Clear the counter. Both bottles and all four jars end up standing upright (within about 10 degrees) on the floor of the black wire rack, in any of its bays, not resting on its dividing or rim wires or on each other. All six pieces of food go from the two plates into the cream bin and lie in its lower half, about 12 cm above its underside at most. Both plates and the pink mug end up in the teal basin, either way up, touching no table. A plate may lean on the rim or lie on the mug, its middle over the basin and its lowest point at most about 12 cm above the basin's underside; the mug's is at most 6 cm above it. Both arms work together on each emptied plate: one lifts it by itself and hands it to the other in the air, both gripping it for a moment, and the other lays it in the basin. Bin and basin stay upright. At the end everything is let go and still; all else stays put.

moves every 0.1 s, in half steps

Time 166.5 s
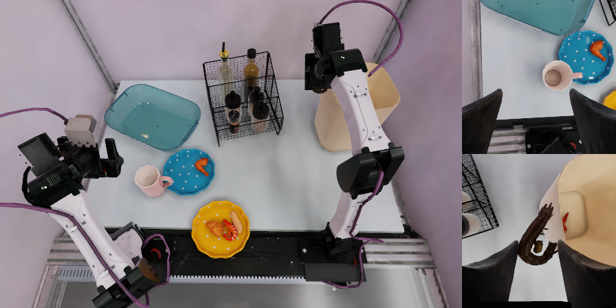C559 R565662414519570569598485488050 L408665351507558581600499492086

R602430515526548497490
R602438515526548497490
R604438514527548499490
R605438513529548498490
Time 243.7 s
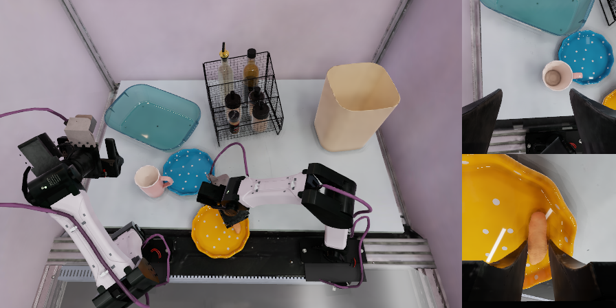C559 R494732326491597521589499545025 L408665351507558581600499492086

R514400525504506500490
R531370535508508498490
R567366552512516493490
R594372562515520490490
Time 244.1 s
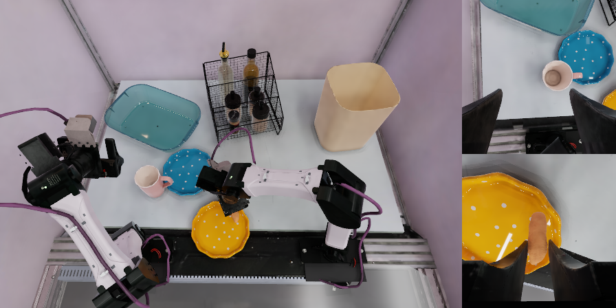C559 R494719333489596525592501539025 L408665351507558581600499492086

R611386569517522486490
R617394570516522484490
R616396569519522485490
R612392566520520487490
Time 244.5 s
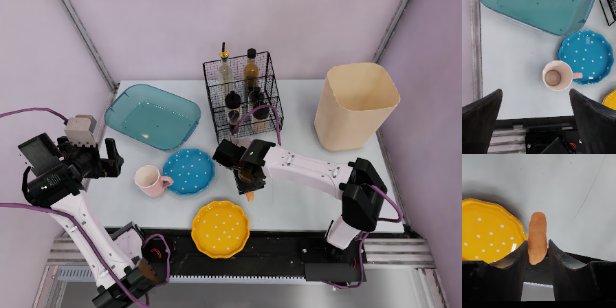C559 R508706346496594534597496525025 L408665351507558581600499492086

R611390564521520488490
R611390564521520488490
R613392563520522487490
R615394560520522487490
